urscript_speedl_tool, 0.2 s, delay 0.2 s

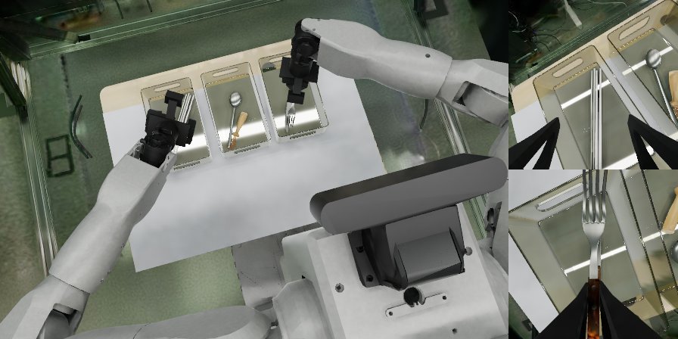R 115 1010 436, -2 98 -21, -99 1 17, 13. L -223 978 336, 2 76 65, 96 17 -23, 79. Camera 1124, 0 98 19, 100 0 0

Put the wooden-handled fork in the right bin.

speedl(in_tool([-0.061, 0.005, 0.057, -0.01, -0.01, 0.03]), a=5) # right
rq_move(255) # right
speedl(in_tool([0.001, 0.000, -0.001, 0.00, 0.00, 0.00]), a=5) # left
rq_move(29) # left
